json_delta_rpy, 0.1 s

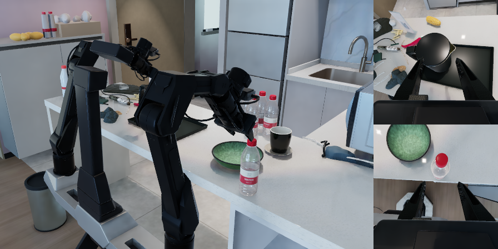R 273 -320 237, 63 3 -77, 3 -100 -1, 59. L 488 347 266, 78 29 -55, 19 -95 -23, 62. Camera -481 -826 644, 66 65 -38, 70 -72 0

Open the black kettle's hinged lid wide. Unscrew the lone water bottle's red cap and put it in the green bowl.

{"right": {"position": {"x": 3.4, "y": 0.5, "z": -1.3}, "rotation": {"roll": 0.0, "pitch": 0.3, "yaw": 0.0}, "grip": 0.58}, "left": {"position": {"x": 5.7, "y": 0.3, "z": -3.1}, "rotation": {"roll": -0.2, "pitch": 0.2, "yaw": 0.0}, "grip": 0.60}}
